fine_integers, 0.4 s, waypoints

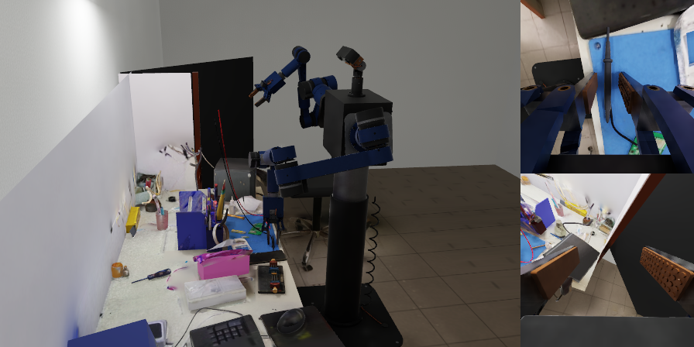R 314 -506 459, 76 1 -65, 31 -89 35, 75. L 287 113 20, 2 22 -98, 99 -10 0, 28. Camera 508 1776 918, -10 -93 -34, -99 10 0
31361,-50603,45885,26098,6491,12131,7465,28662,11265,2020,-22123,-19985,-2421,2828

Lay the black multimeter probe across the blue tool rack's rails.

31361,-50603,45885,26082,6490,12149,7465,28639,11239,1735,-22143,-19956,-2405,2814
